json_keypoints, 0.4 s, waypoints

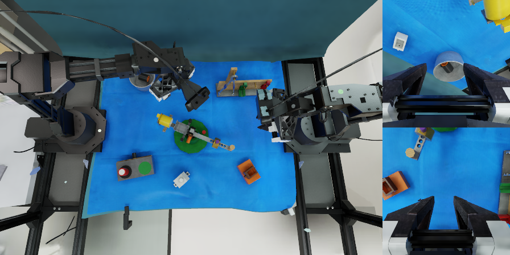R -13 -211 202, -1 34 -94, 100 5 0, 28. L 117 85 184, 12 18 -98, -70 71 5, 55. Camera -167 21 772, 23 -2 -97, 0 -100 2
{"right": {"points": [-11.4, -252.6, 315.1, -37.0, -212.5, 202.3, 10.8, -210.3, 202.4]}, "left": {"points": [102.7, 63.6, 300.9, 91.1, 112.0, 185.5, 143.5, 58.9, 182.1]}}

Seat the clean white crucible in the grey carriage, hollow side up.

{"right": {"points": [-11.4, -252.5, 315.3, -37.2, -212.5, 202.5, 10.7, -210.2, 202.6]}, "left": {"points": [160.1, 57.1, 295.2, 149.1, 101.5, 177.9, 191.5, 38.4, 174.8]}}
